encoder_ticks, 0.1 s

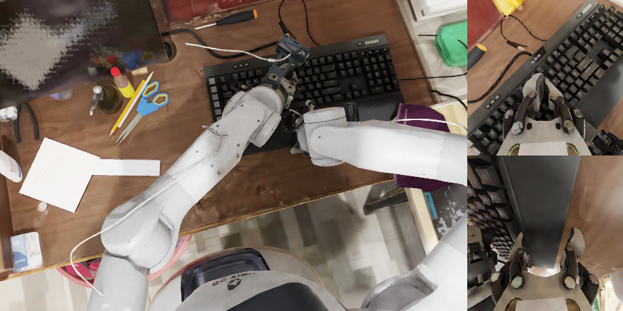R joints 21 -36 -41 -117 151 17 -58, 415 -230 23, 31 -2 -95, -95 4 -31, 64. L joints 28 -107 -18 -45 36 8 -34, 548 -245 57, 53 -58 -62, -75 -67 -1, 0. Camera 169 -6 1081, 21 -5 -98, -25 -97 0
2292,1641,1584,722,3767,2239,1392,64,2368,832,1848,1537,2454,2142,1656,0

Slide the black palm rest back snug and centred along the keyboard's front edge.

2299,1655,1586,699,3747,2216,1385,58,2380,833,1858,1542,2450,2139,1632,0
